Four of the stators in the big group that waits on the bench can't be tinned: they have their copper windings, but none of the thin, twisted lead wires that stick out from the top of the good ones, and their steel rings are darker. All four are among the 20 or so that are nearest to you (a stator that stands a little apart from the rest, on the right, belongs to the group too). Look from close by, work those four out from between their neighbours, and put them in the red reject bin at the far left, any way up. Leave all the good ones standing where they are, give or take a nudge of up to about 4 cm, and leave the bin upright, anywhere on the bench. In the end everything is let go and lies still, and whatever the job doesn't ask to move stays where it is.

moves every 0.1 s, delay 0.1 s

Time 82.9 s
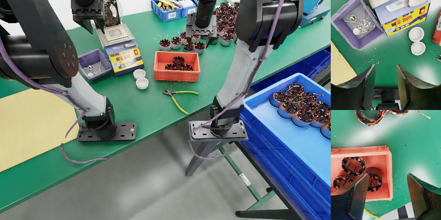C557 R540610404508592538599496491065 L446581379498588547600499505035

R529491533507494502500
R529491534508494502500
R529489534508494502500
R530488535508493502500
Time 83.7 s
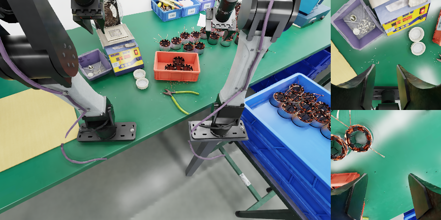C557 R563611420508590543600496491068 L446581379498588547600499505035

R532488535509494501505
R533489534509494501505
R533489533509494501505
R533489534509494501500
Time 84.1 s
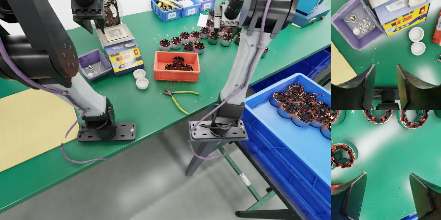C557 R575611429508588547600495492073 L446581379498588547600499505035

R533489534509494501500
R533489534509494501500
R533489533508494501500
R533490531508494501500
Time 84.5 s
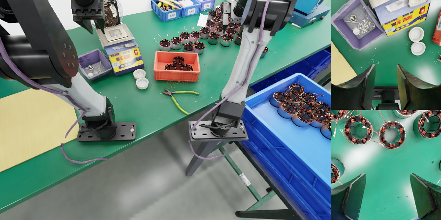C557 R587611438508585552600495492074 L446581379498588547600499505035

R532492529507494501500
R532495525505494501500
R529499522504494501500
R524502517503494502500
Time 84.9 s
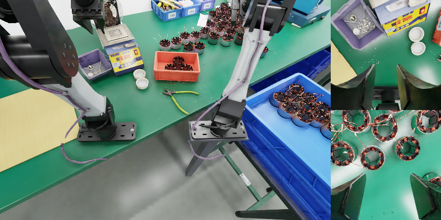C557 R597611447509581557600494492074 L446581379498588547600499505035

R518503511502494502500
R514502509502495503500
R511501508502495502500
R509500507502495502500
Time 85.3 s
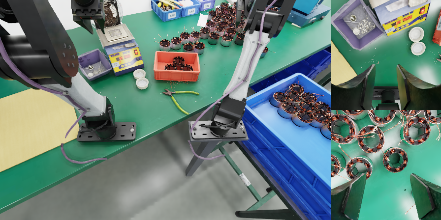C557 R604614451509580559600494493074 L446581379498588547600499505035

R507499505502495502500
R506499504502496502500
R505498503501496502500
R506497504502496502500
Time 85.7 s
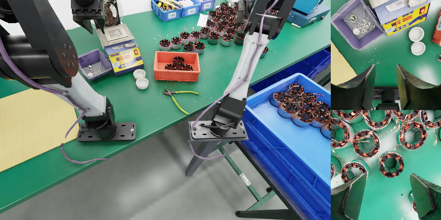C557 R606615453508580559600494494074 L446581379498588547600499505035

R506498505502496502500
R506499503501496503500
R505498502501496503500
R502498499501496503500
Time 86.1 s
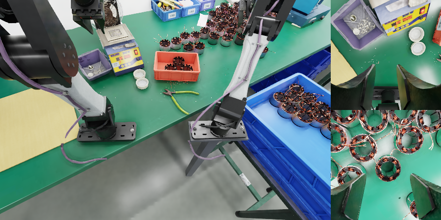C557 R608616455508579560600494494074 L446581379498588547600499505035

R500497497500496502500
R499497498501496502500
R499496498501496502500
R499496498501496502500
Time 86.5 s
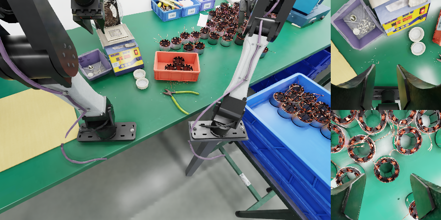C557 R609616455508579560600494495074 L446581379498588547600499505035

R499497498500497502500
R500497498
R500496500
R500497501
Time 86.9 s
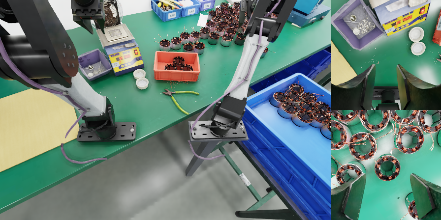C557 R609615454505580560600496497074 L446581379498588547600499505035

hold
R500503500
R500503501
R501502501
R500502501
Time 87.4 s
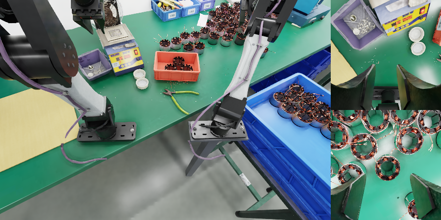C557 R608615455504579561600496498074 L446581379498588547600499505035

hold
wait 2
R500509501499503501500
R500519501497505501500
R500528501496506502500
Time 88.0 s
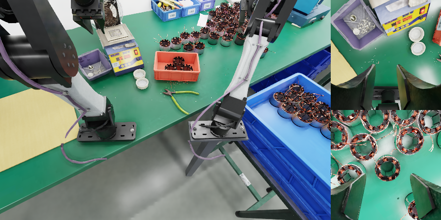C557 R608615455504580560600497498074 L446581379498588547600499505035

R501534502495506502500
R502529501496505501500
R502524502497504500500
R502517503499503499500
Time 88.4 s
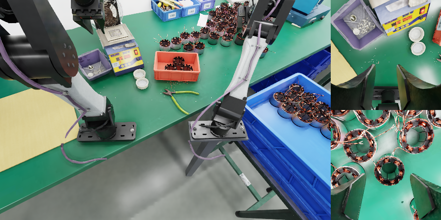C557 R608624454503583556600500495074 L446581379498588547600499505035

R502515504
R502515504500503499500
R502516503499503500500
R502516503
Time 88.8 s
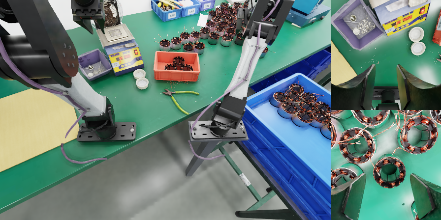C557 R608627454503583555600501494074 L446581379498588547600499505035

R502516504
R502511504500502499500
R502510504
R502511504
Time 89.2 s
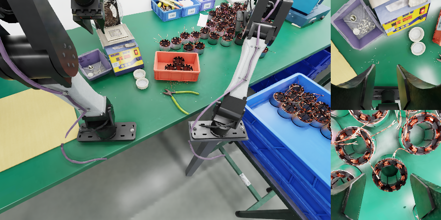C557 R608629454502584554600501494074 L446581379498588547600499505035

R502509504
R502508504
R502508503
R502508503
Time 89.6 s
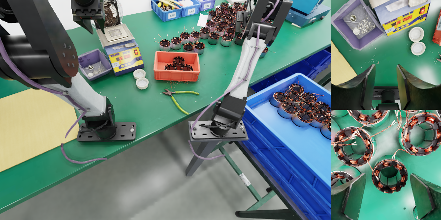C557 R608630454502584554600501494074 L446581379498588547600499505035

R502509503499502499460
R502509503499502499460
R501507503500502499460
R499506502500501500460
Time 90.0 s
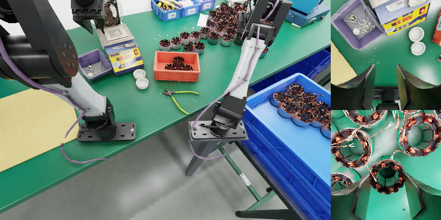C557 R609630454504584554600500493055 L446581379498588547600499505035

R499506501500501500460
R499506501499500500460
R498506500
R498506499
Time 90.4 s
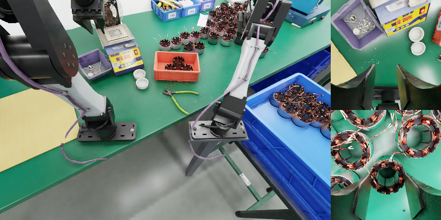C557 R609630455504584555600500492055 L446581379498588547600499505035

R498505499
R498505499
R498505499
R498505499
R498505499
R499505499
R499505498
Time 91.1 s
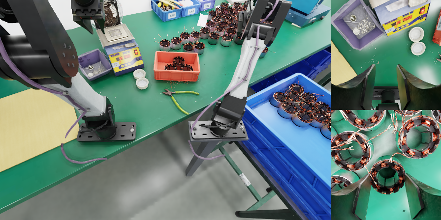C557 R609630455505583555600500492055 L446581379498588547600499505035

R498505497
R498505496
R498505496
R498505496
R498501496
R498497496
R500484500502500499490
R501471503506500497490
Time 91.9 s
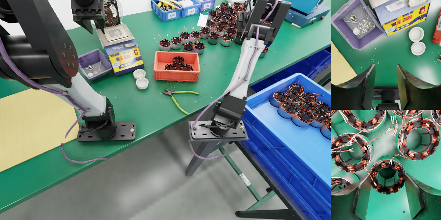C557 R609630456505583555600500492055 L446581379498588547600499505035

R501451503509500496490
R501432504512500495490
R497415500513499494490
R497416500513499495490
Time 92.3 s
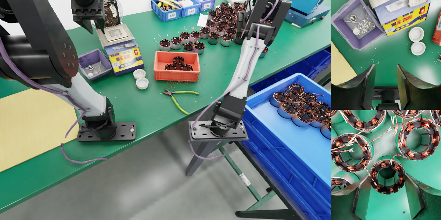C557 R609630456505583555600499492055 L446581379498588547600499505035

R498417501514499495490
R503418505515500494490
R506419506516500494490
R507418508516500494490
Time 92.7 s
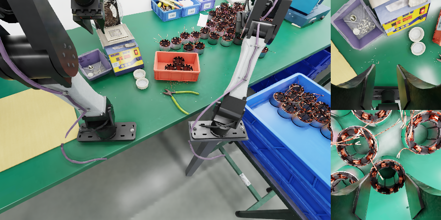C557 R607630454505585553600499493055 L446581379498588547600499505035

R507418508516500494490
R507419508516500494490
R506426507515500494490
R500419503515500495490
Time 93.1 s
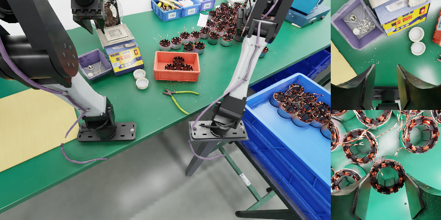C557 R607621455506582558600497493055 L446581379498588547600499505035

R490427497511500496490
R480440490507500498490
R472463483
R464485479498500502490
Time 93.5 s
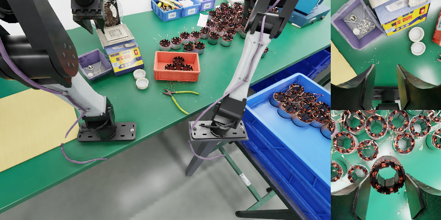C557 R605600453510574566600494492055 L446581379498588547600499505035

R460499480496500502490
R462502483
R464500483500502500490
R466494485502503499490
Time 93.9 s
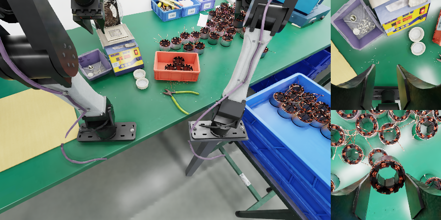C557 R592602445505580560600497496055 L446581379498588547600499505035

R468489489505503498490
R468488490506503498490
R467491489505503499490
R467494489504504499490
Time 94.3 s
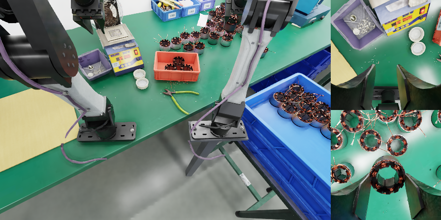C557 R577601438504581559600498497055 L446581379498588547600499505035

R467496488503504499490
R467498487502504499490
R467498486502504499490
R467498486503504499490
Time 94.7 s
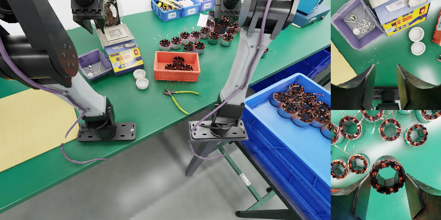C557 R565601432503582558600498497055 L446581379498588547600499505035

R467499485503504499490
R467499485502504499490
R468499485502505499490
R468500485502505499490
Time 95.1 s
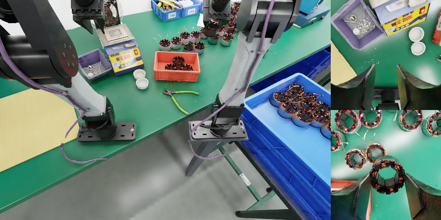C557 R552601426502582557600498498055 L446581379498588547600499505035

R468502483501505500490
R469503482501505500490
R469503482500506499490
R469504481500506499490
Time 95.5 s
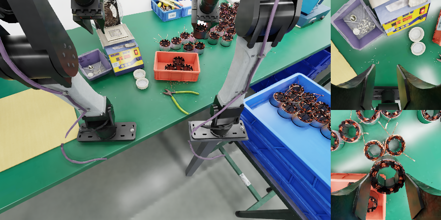C557 R541601421501582557600499499055 L446581379498588547600499505035

R469504479499506499490
R470507476498506499490
R471507475497506498490
R472509474497506498490
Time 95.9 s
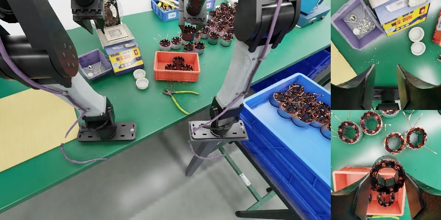C557 R525600415500582558600501499055 L446581379498588547600499505035

R473509474496506498490
R474509473496506498490
R477511475497506497490
R481512478497506497490
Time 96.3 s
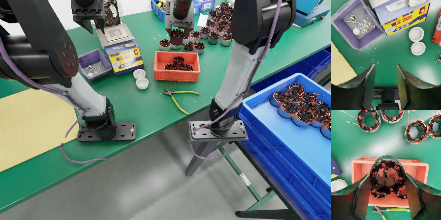C557 R514601409499583556600502500055 L446581379498588547600499505035

R487513483498507497490
R494516486498507496490
R498518488498506495490
R500520489497505495490
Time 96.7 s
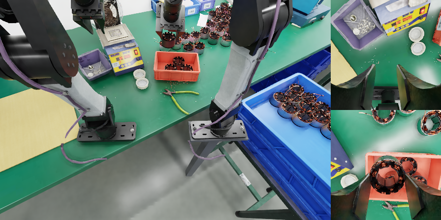C557 R506602404498583556600503499055 L446581379498588547600499505035

R501519491498505495490
R501518492498505495490
R503518494498504494490
R503518495498504494490
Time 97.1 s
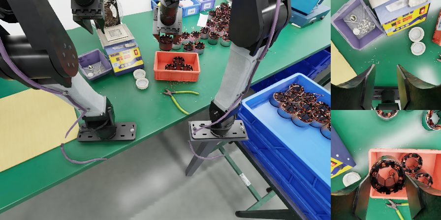C557 R503603402498583555600504498055 L446581379498588547600499505035

R503520495498504494490
R502521494498504494490
R504521495498503494490
R506520497498503494490
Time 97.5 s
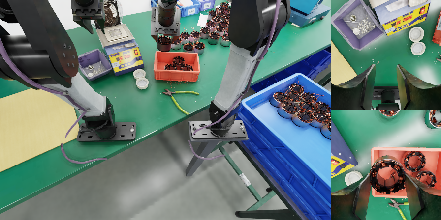C557 R502603401498583556600503498055 L446581379498588547600499505035

R507519499498504494490
R507517500498504495490
R507517500498503495490
R507517500498503495490
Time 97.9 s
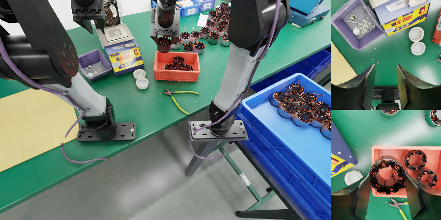C557 R502604401499583555600503497055 L446581379498588547600499505035

R506517500498503495490
R504512500499502496490
R501505501
hold
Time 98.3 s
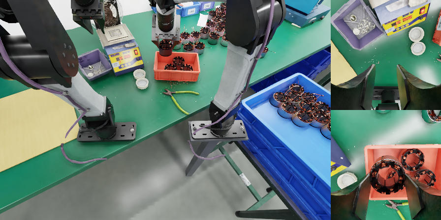C557 R504608400504585553600498495055 L446581379498588547600499505035

R499498502
hold
hold
hold
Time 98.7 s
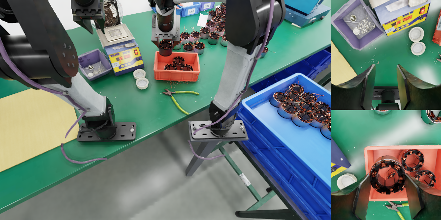C557 R503608401505584554600498494055 L446581379498588547600499505035

hold
R498510500
R497522499500499500490
R497533499
R496537500
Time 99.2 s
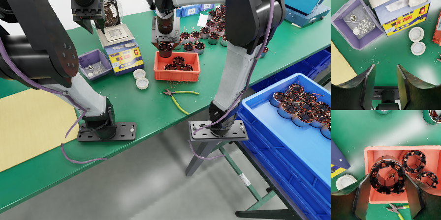C557 R503612400505584554600498495055 L446581379498588547600499505035

R496535503
R495531505
R496529503
R497536497
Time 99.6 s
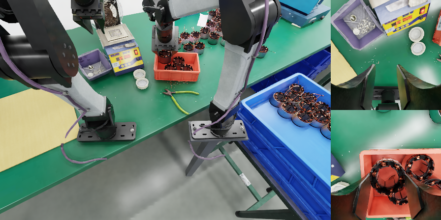C557 R503622401505583556600498494055 L446581379498588547600499505035

R497527497498498501490
R496515500
R495508500500498503490
R494506500499498503490
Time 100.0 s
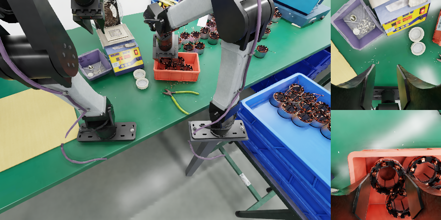C557 R504628400507583555600496494055 L446581379498588547600499505035

R493505500499498503490
R494505500499498503490
R494505500499498503514
R494505500499498503510
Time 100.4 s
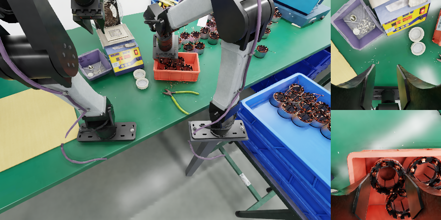C557 R504628401507583555600496494055 L446581379498588547600499505035

R494505499499498503509
R494506497498498503500
R496506496497499502500
R497505496497499501500
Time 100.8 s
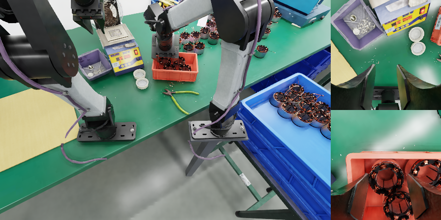C557 R504628402505582557600497494063 L446581379498588547600499505035

R497490496497499501500
R498476496497499501500
R498458496
R499442496
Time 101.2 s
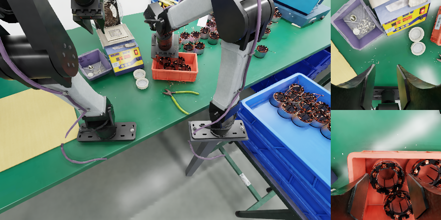C557 R503627402504583555600499495063 L446581379498588547600499505035

R507432493
R515426488
R527425481498501497512
R539429474496502495512
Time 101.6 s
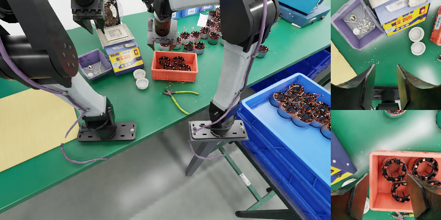C557 R499608403498582556600504498068 L446581379498588547600499505035

R547439470494502493515
R552447468493502492509
R547459470493501492509
R539468472494500493500
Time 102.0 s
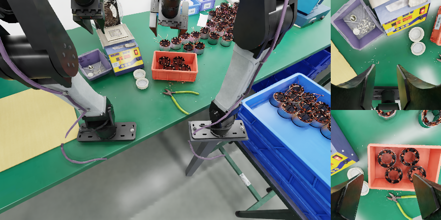C557 R507593399498584555600505496084 L446581379498588547600499505035

R531478476495500493500
R525483480497500493500
R522483484498501494500
R521482487499501495500
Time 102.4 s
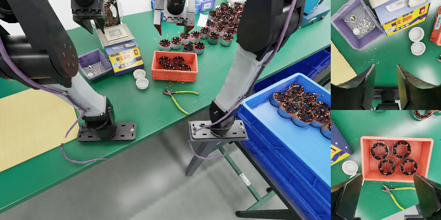C557 R510592397499586551600503497085 L446581379498588547600499505035

R520482488500501495500
R520482488500501495500
R518485489500501495500
R515491491500501495500
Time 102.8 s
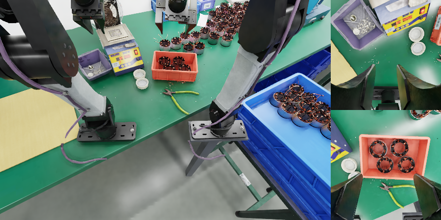C557 R511589395499586552600503497085 L446581379498588547600499505035

R512499493499502495500
R508504496498501496500
R504504498498501497500
R502503500
